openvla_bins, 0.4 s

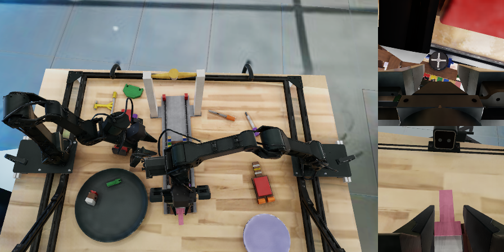R -28 275 906, 1 94 35, -100 2 -4, 27. L -131 78 1045, 84 29 45, -6 -78 63, 52. Camera 1037, 2 -40 -92

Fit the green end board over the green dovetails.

129 121 123 124 132 139 89 118 118 127 132 121 137 163
